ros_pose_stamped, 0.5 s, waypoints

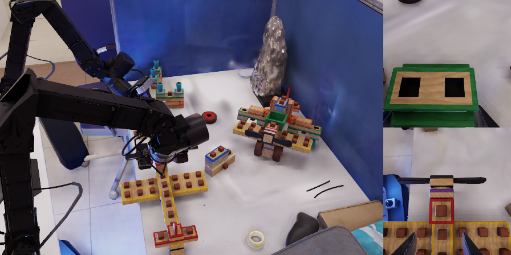R 352 -190 114, 12 58 -80, 98 -19 1, 45. L 420 143 12, 55 -56 -62, -72 -69 -1, 78. Camera 161 -819 740, 31 71 -63, 92 -40 0
right_pose: {position: {x: 0.3523, y: -0.1896, z: 0.1140}, orientation: {x: -0.733, y: -0.604, z: -0.244, w: 0.197}}
right_gripper: {position: 0.0452}
left_pose: {position: {x: 0.4202, y: 0.1428, z: 0.0122}, orientation: {x: 0.827, y: -0.355, z: 0.403, w: 0.169}}
left_gripper: {position: 0.0778}

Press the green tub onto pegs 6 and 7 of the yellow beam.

right_pose: {position: {x: 0.3523, y: -0.1897, z: 0.1139}, orientation: {x: -0.733, y: -0.603, z: -0.245, w: 0.197}}
right_gripper: {position: 0.0450}
left_pose: {position: {x: 0.4220, y: 0.1417, z: 0.0141}, orientation: {x: 0.825, y: -0.352, z: 0.408, w: 0.172}}
left_gripper: {position: 0.0365}
